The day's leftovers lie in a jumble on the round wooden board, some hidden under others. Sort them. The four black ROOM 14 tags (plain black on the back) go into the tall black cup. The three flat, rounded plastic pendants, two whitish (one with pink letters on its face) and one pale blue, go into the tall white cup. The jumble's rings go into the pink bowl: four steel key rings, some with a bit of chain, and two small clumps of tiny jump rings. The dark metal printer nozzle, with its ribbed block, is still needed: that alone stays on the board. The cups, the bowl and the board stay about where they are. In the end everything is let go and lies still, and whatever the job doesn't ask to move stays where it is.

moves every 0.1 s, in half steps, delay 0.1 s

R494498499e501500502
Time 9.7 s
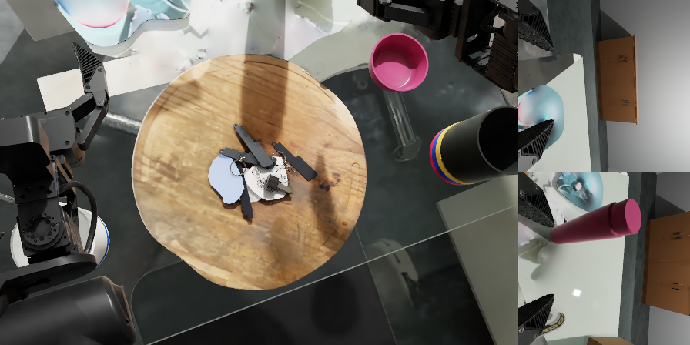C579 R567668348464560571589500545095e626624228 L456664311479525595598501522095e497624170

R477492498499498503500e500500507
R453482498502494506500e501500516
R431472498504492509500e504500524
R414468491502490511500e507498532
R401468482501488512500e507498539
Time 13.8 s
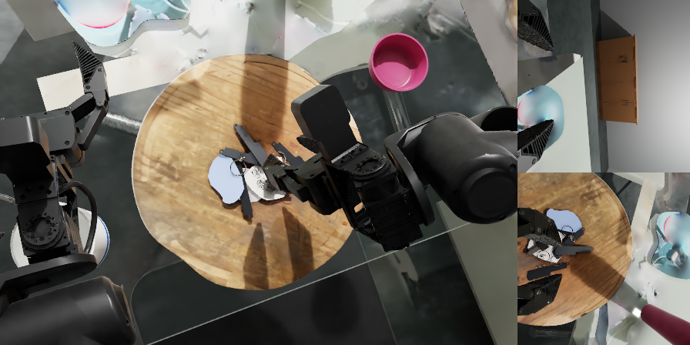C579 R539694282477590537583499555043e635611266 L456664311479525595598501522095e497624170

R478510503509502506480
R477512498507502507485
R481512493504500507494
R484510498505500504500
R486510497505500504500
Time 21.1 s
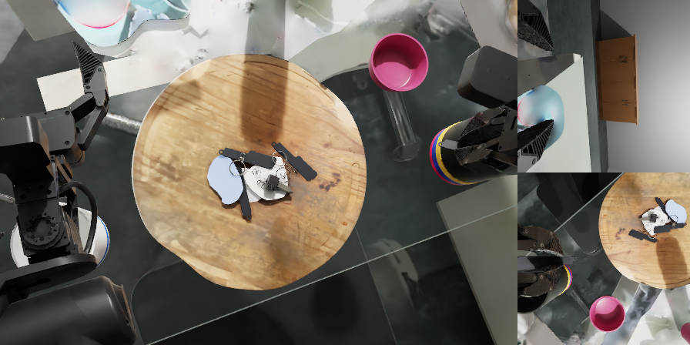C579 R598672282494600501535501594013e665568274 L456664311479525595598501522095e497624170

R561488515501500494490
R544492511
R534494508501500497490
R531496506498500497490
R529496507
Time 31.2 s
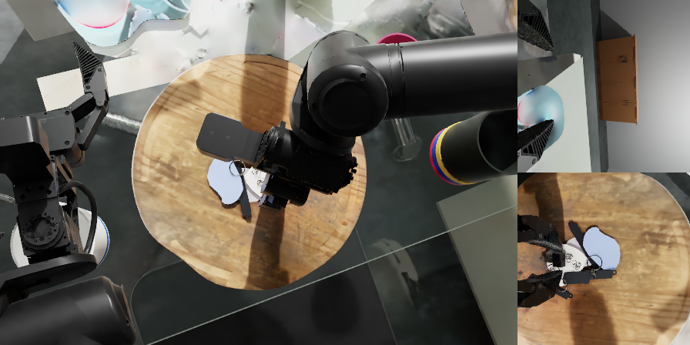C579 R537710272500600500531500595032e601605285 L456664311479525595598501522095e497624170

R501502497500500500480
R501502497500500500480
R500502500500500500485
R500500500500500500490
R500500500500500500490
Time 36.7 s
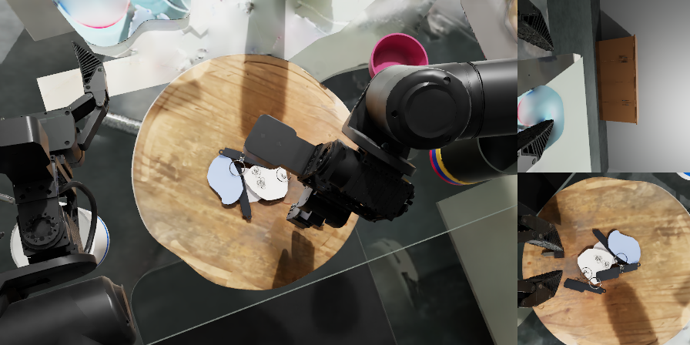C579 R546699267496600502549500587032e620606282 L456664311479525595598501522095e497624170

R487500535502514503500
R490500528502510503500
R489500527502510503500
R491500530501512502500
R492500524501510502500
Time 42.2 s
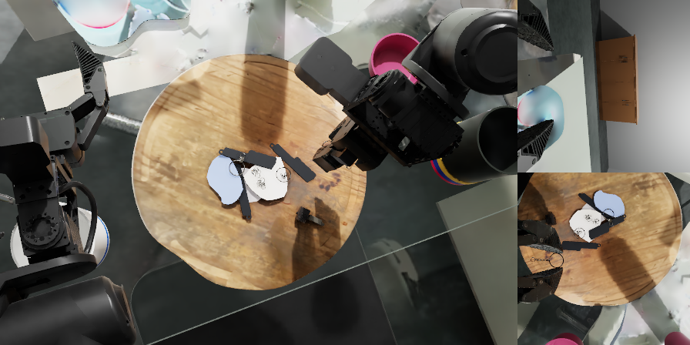C579 R555694284492600505562501578024e633598284 L456664311479525595598501522095e497624170

R535500549
R534500547
R540502552
R550502567
R537500547
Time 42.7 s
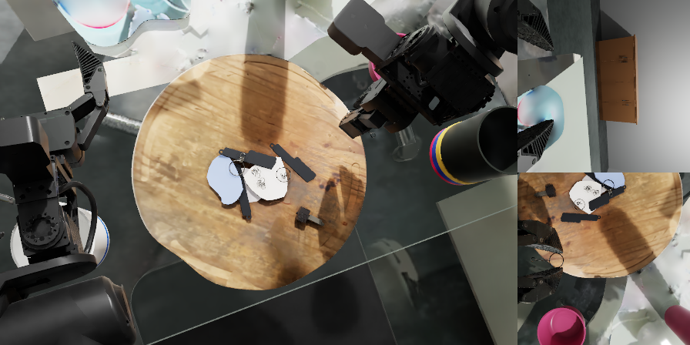C579 R566695298492600505562501578024e639592286 L456664311479525595598501522095e497624170

R536500546
R540502552
R550502567
R537500547
R535504544
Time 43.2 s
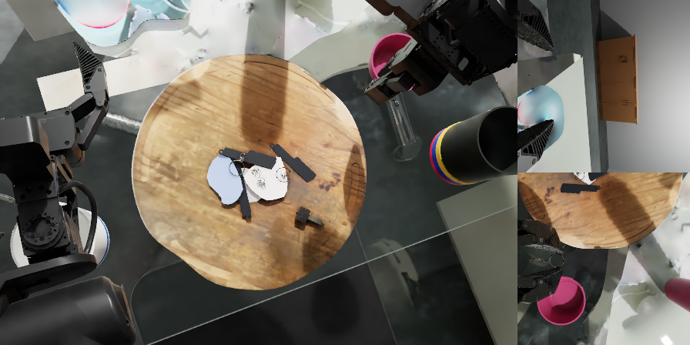C579 R576695311492600505562501578024e642587287 L456664311479525595598501522095e497624170

R539510551
R551512562
R534508540
R522530526
R519556521
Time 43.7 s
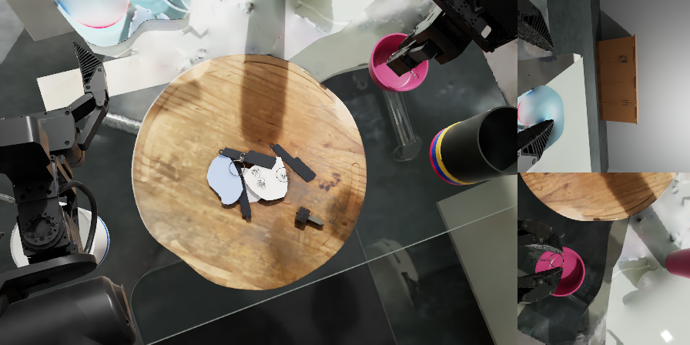C579 R585698322492599506563500578024e643585288 L456664311479525595598501522095e497624170

R517556515
R511554505
R502558503
R502540496500498500514
R500516493500498500507
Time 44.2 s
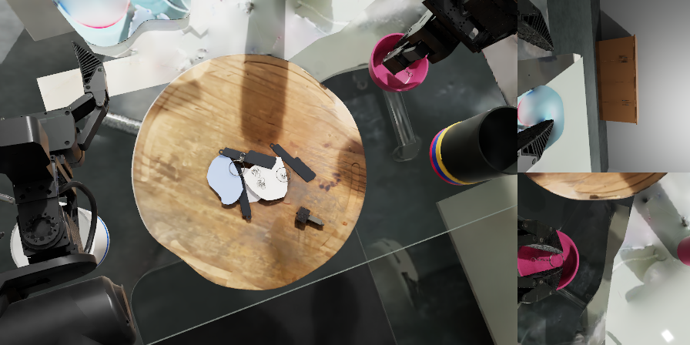C579 R588710326492599506563500578024e639589288 L456664311479525595598501522095e497624170

R499504498500500500505
hold
hold
hold
R499482498
R499460498
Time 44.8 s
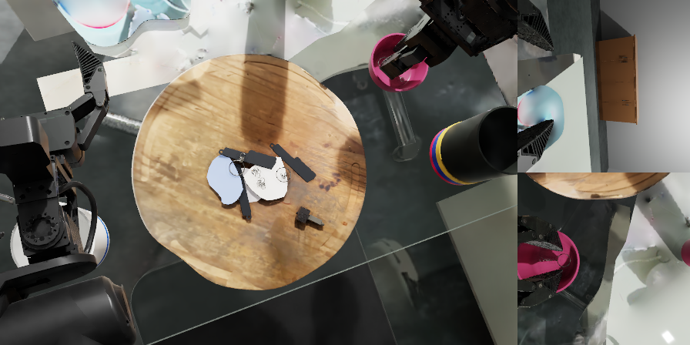C579 R588711325492600506562500578031e638589288 L456664311479525595598501522095e497624170

R492436496
R485424488
R480436485
R482452483
R491476490
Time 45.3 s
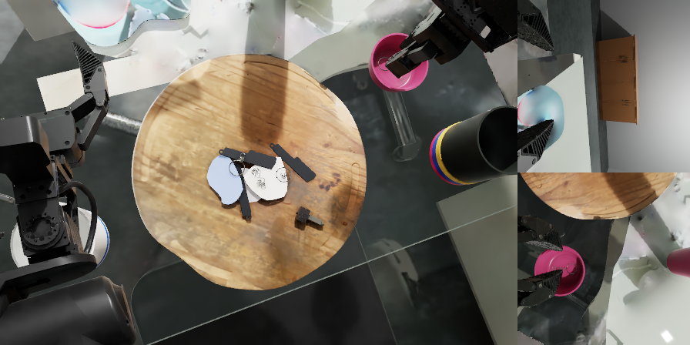C579 R584697321492600506563500578031e643585288 L456664311479525595598501522095e497624170

R497490499
R504498502
R502498503
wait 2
R484500484
R469502465
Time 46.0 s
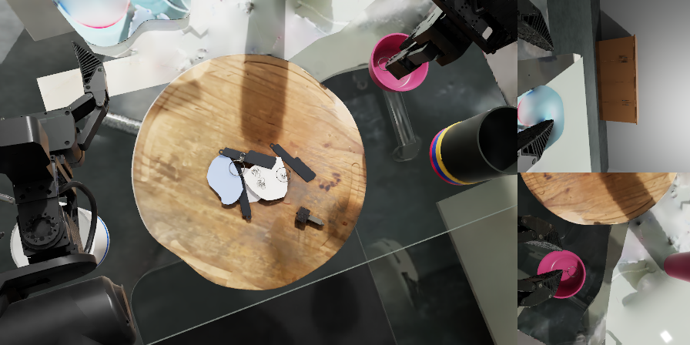C579 R583695320492599506563500578031e644584288 L456664311479525595598501522095e497624170

R450506444
R445508440
R444508439
R447508439
R447506439
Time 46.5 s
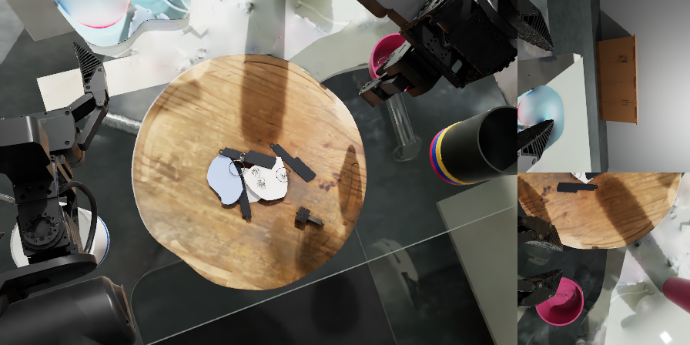C579 R573696308493599507563499578031e640589287 L456664311479525595598501522095e497624170

R446506438
R465506459
R464506457
R458506451
R444508434
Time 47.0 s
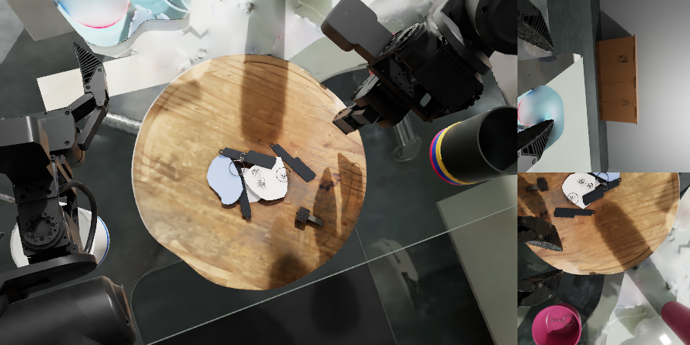C579 R563697298493599507563499578031e636595286 L456664311479525595598501522095e497624170

R446508435
R447506437
R452506440
R465504456
R471504464
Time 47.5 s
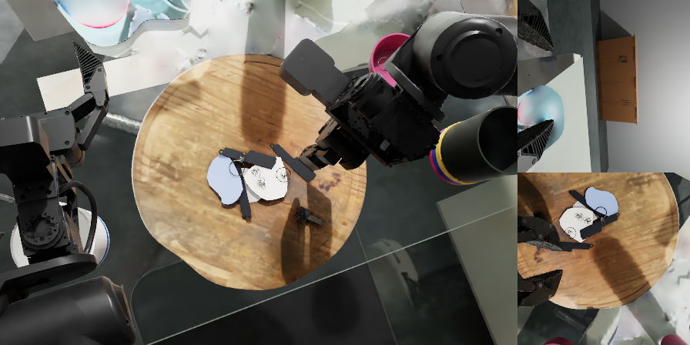C579 R551698285492599507563500578031e629601283 L456664311479525595598501522095e497624170

R474504469
R476504468
R483504475
R487504480
R489504483
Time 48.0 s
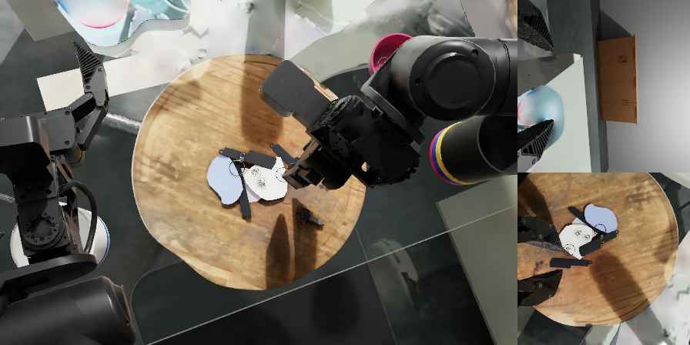C579 R546698279492599507562500578031e625604282 L456664311479525595598501522095e497624170

R489502483
R489502483
R489504483
R491504487
R496502491
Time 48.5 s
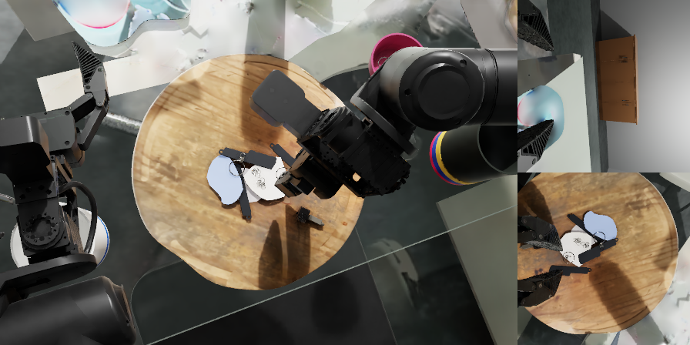C579 R543699276492599506562500578031e623606281 L456664311479525595598501522095e497624170

R499502496
R499502496
R499502496
R499502496
hold
hold
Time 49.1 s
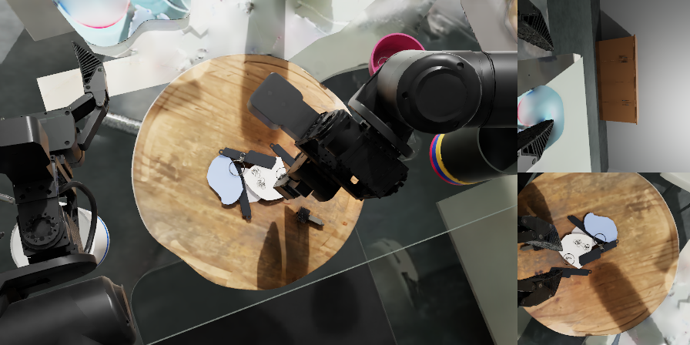C579 R543699275492599506562500578031e622606281 L456664311479525595598501522095e497624170

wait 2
R498520501497498502500
R497538502494498506500
R500546507493498504500
R501546504492498506500
R501536504
R503526505
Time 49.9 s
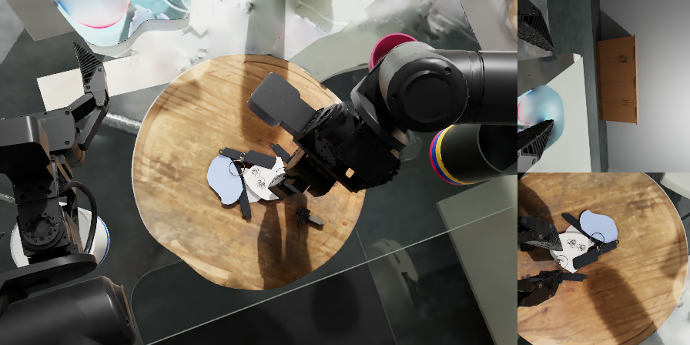C579 R542708276487599500561508579031e622607280 L456664311479525595598501522095e497624170

R500516500
R500510500
R498506501
hold
R500502500500500500484
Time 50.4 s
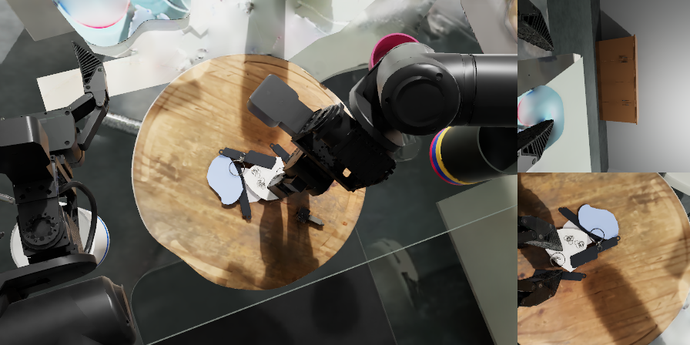C579 R542712276487599500561508579031e621608280 L456664311479525595598501522095e497624170

R500500500500500500484
R501500502502500499487
R502502503502500499492
R503502501500500500492
R503502501500500500492
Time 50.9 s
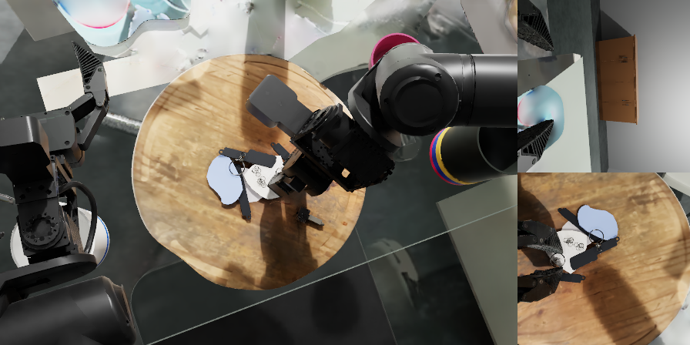C579 R541711276487599500561508579023e620608280 L456664311479525595598501522095e497624170

R503492501
R503484501
R502466499
R501452502
R517440510505500497490
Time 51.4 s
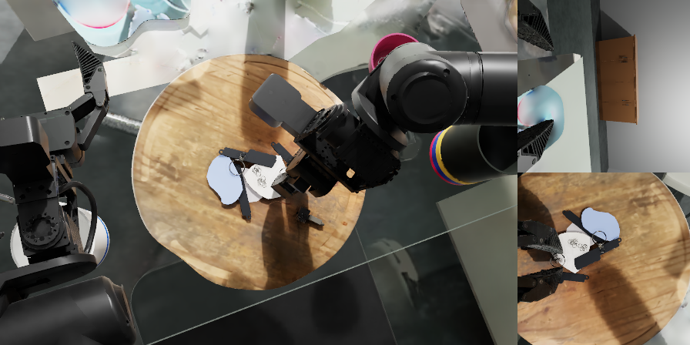C579 R543708275487599500561508579023e622607280 L456664311479525595598501522095e497624170

R534434515510502493490
R536442514509500496490
R532452512508500497490
R518472509
R503488505
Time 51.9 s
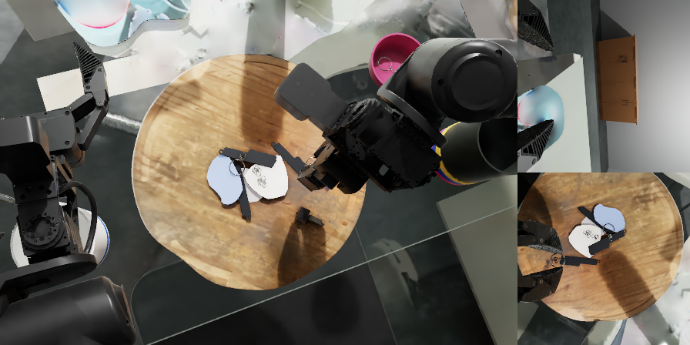C579 R550695278492599506562500579023e630603282 L456664311479525595598501522095e497624170

R497494502
R497494502
R497496502
R498498501
hold
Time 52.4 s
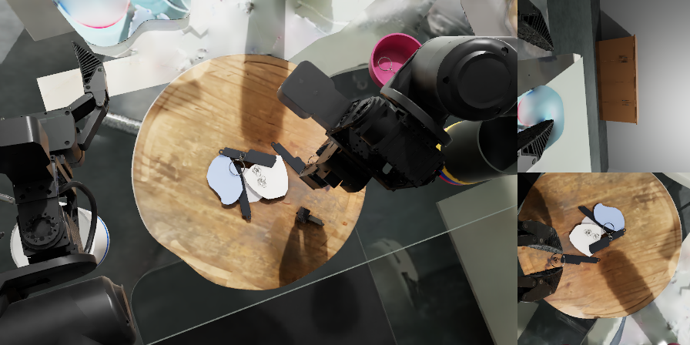C579 R551694278492599507562500579023e631602282 L456664311479525595598501522095e497624170

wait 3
R514500517500504500490
R530500533500508500490
R546502551499512498490
R551504555501512497490
R552504556502512499490
R550502553502510499490
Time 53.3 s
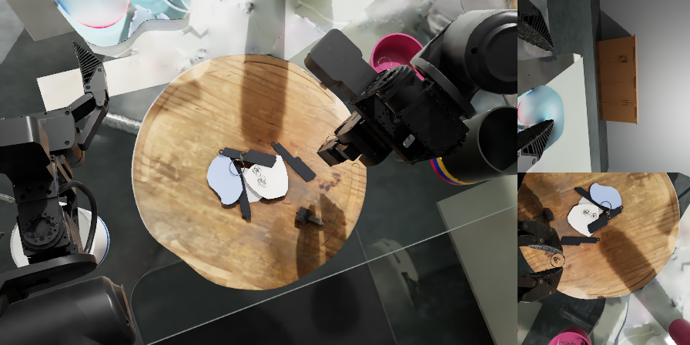C579 R558694287492599507568501574023e637598282 L456664311479525595598501522095e497624170

R555502557501512497490
R552504556502512499490
R555504557502512499490
R555504557501512497490
R552502556501512497490
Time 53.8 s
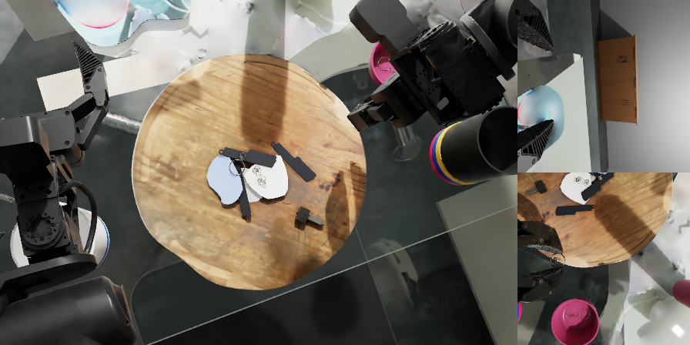C579 R570695300493599507575501566023e644592282 L456664311479525595598501522095e497624170

R552502556502512499490
R555504557502512499490
R556504554501512497490
R552512552499512498490
R550522553500512500490
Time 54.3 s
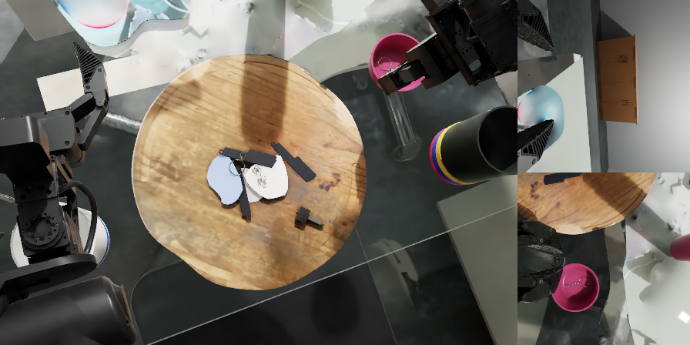C579 R582696314494599508581500558023e647588283 L456664311479525595598501522095e497624170

R544522543502510499490
R531540528
R521562520
R512552504
R507544496
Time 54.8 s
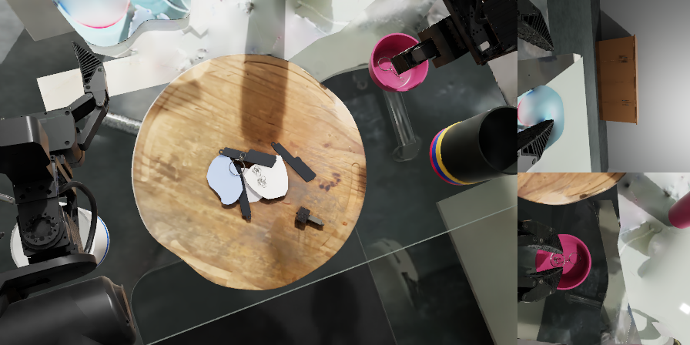C579 R591705323494599510584500554023e646589283 L456664311479525595598501522095e497624170

R503546501
R505534497499500498514
R503514493497500499507
R501504497
R503504498
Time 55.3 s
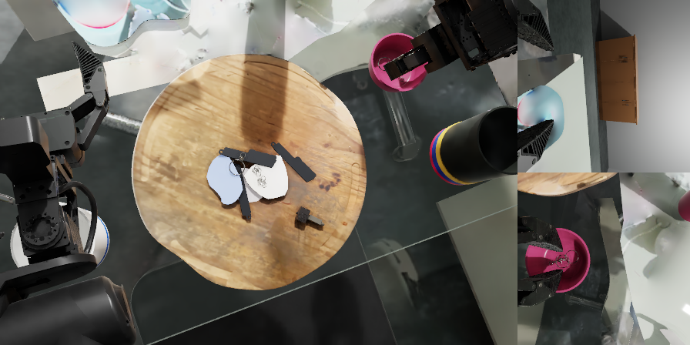C579 R591711323494599509584500554029e643592283 L456664311479525595598501522095e497624170

R501504497
R502504496
R501482497
R501460497
R491436494502506499500
R484426487502512499500
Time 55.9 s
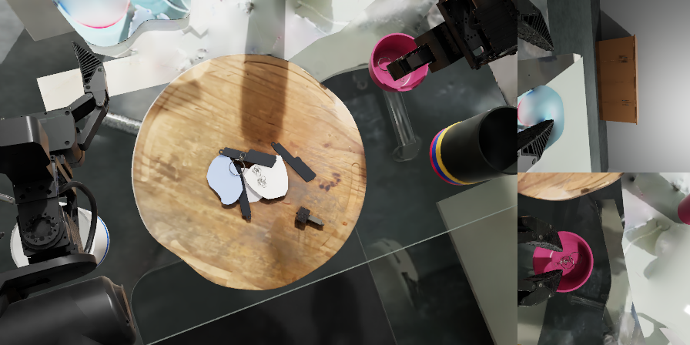C579 R591706322495600508585500553030e645590283 L456664311479525595598501522095e497624170

R478438481501512502500
R482456481501512502500
R491478487500506500500
R498494494
hold
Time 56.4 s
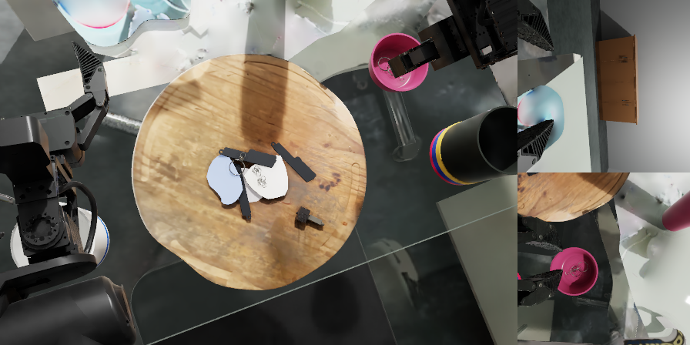C579 R587695318496599509589500546030e649587282 L456664311479525595598501522095e497624170

hold
R483502485500504500500
R464502469
R446504452498504501500
R443506447498506501500
R441506445497506502500
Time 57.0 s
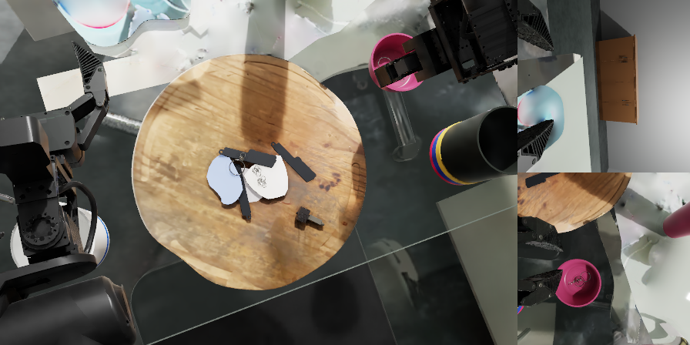C579 R580695313497599510591499542030e648590281 L456664311479525595598501522095e497624170

R440506444497506502500
R440506444499506503500
R439506442498504501500
R442506443498504501500
R438504443498506501500
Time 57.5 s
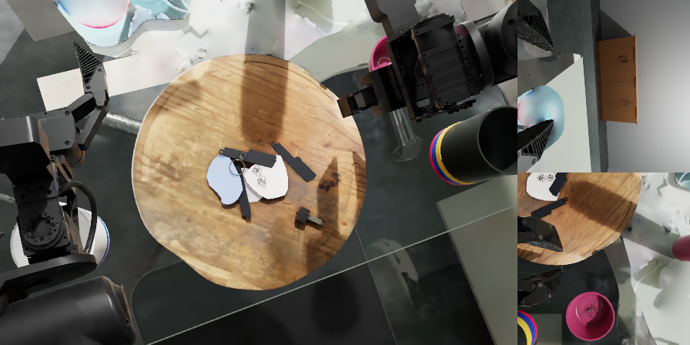C579 R567696301497599510593499537030e643597279 L456664311479525595598501522095e497624170

R442506443498506501500
R438506443498506504500
R440504444498506501500
R440504444498506501500
R438504443498504501500
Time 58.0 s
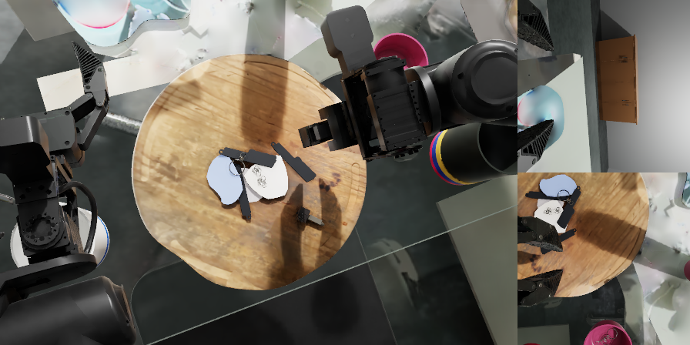C579 R553697289498599510595499530030e634606275 L456664311479525595598501522095e497624170

R441504445498504501500
R448504451498506501500
R464504464e472510502
R471504471e476504507
R475502481501502502500
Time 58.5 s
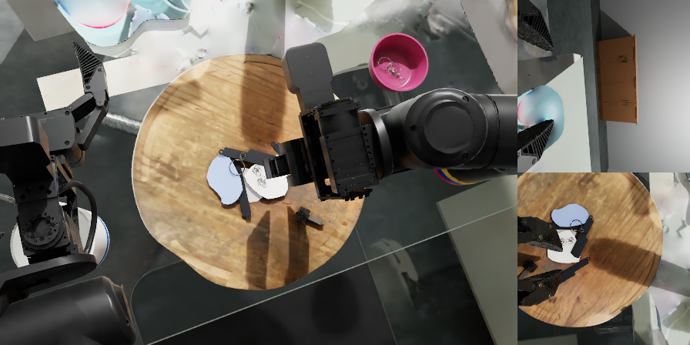C579 R542698278498600509597500526030e626612272 L456664311479525595598501522095e497624170

R476500482
R481502479
R484502484499502498500e481500508
R487502487e483496511
R487500495
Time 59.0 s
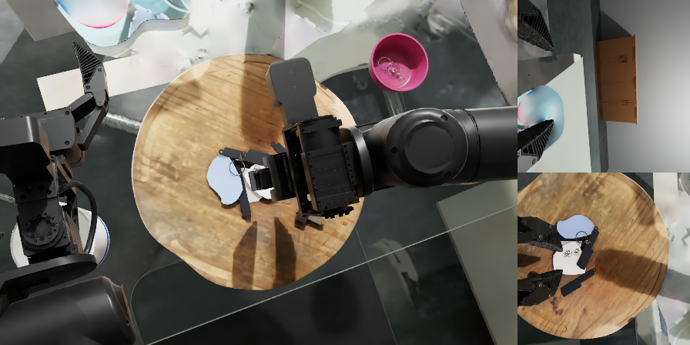C579 R536698273498600509597500524030e621613272 L456664311479525595598501522095e497624170

R487500492501502502500
R489502491
R492502488e488496511
R496500493e492494513
R497498502
